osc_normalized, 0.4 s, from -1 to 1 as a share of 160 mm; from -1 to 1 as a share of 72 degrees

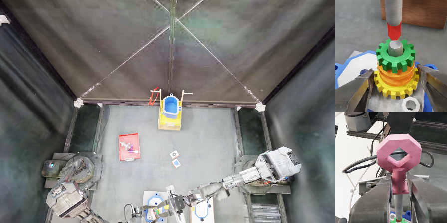R -192 56 223, -36 91 -23, 93 37 0, 14. L -196 62 59, 36 -88 -31, -92 -38 0, 45. Camera -167 16 1135, 44 0 -90, 2 -100 1

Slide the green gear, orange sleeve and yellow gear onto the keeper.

[-0.010, -0.006, 0.003, 0.000, 0.000, 0.000, 1.00, 0.001, 0.001, 0.136, 0.000, 0.000, 0.000, 0.17]
